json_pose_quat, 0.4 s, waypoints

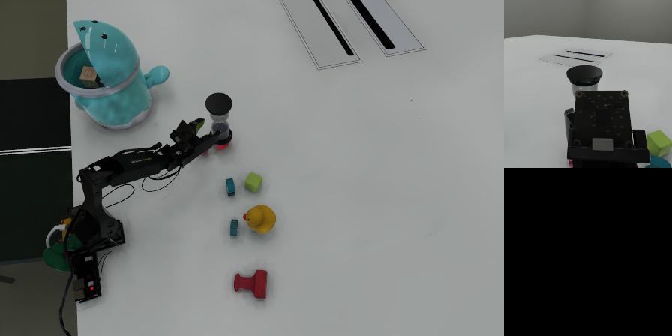R 203 110 84, 88 44 -20, 45 -89 -1, 31. Camera 148 -200 523, 21 43 -88, 94 -34 6
{"arm": {"position": [0.203, 0.110, 0.084], "rotation": [0.148, -0.754, -0.176, -0.616], "gripper": 0.031}}

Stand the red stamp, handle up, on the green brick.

{"arm": {"position": [0.215, 0.015, 0.099], "rotation": [-0.004, -0.850, -0.058, -0.523], "gripper": 0.036}}
